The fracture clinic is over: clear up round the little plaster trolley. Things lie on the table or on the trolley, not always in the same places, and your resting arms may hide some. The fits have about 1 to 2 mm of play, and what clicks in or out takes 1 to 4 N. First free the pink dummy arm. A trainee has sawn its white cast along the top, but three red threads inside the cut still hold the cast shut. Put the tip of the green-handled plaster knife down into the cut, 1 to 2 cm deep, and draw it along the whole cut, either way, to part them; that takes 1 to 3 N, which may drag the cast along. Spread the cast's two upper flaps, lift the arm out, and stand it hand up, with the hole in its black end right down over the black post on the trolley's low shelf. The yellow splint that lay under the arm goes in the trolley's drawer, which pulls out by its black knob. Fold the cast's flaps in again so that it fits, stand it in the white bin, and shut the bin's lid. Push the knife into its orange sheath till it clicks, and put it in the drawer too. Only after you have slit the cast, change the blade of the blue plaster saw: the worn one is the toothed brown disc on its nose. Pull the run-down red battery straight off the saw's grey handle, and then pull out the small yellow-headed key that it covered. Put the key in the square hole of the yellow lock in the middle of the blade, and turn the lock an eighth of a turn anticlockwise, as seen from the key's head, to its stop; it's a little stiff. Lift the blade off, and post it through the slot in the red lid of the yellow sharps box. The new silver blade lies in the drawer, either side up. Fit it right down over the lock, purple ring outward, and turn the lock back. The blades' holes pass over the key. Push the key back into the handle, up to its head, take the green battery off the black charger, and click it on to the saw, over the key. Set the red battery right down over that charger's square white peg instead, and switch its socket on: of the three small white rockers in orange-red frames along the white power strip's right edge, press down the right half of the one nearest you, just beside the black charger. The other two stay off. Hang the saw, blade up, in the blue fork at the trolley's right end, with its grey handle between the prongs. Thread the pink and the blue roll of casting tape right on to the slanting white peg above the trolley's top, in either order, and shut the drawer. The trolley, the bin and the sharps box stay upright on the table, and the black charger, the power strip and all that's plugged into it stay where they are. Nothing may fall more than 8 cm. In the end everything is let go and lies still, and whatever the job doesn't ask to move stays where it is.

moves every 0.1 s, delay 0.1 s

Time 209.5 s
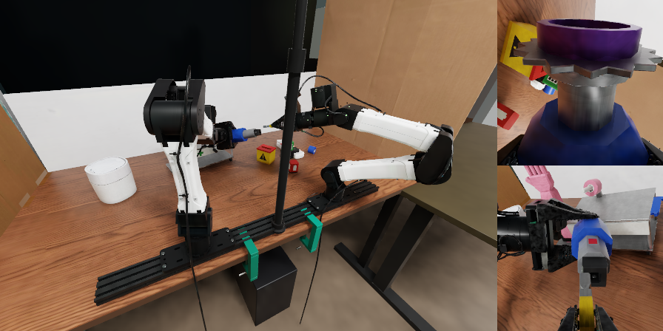C530 R523562428413530540549533581008 L488581448551534579489411545054

R496518504495502497493
R497517502496501498493 L499498501
R497517502496501498493
R497516502496501498493
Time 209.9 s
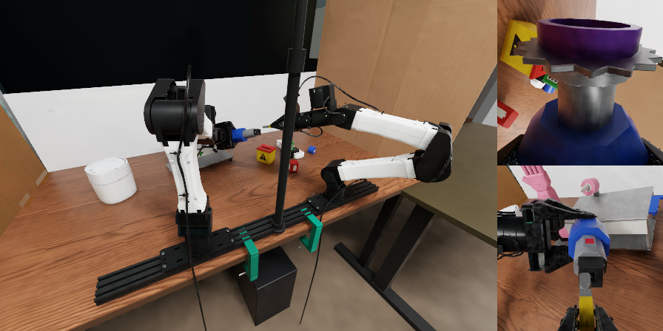C530 R523562429414531540549533581008 L488581449551534579488412545054

R497515502496501498493
R497513501496501498493
R498509501497501498493
R499504501
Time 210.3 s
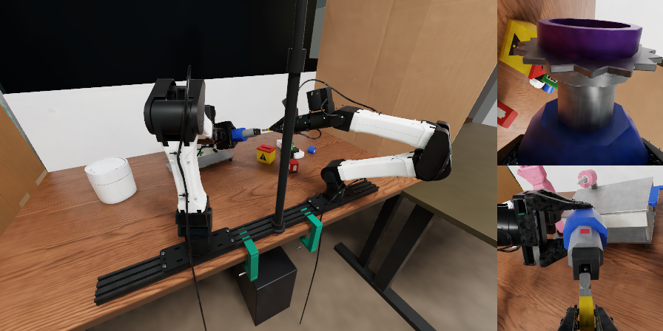C530 R522566429414533540550534579008 L488581449551533579488411545054

hold
hold
hold
hold
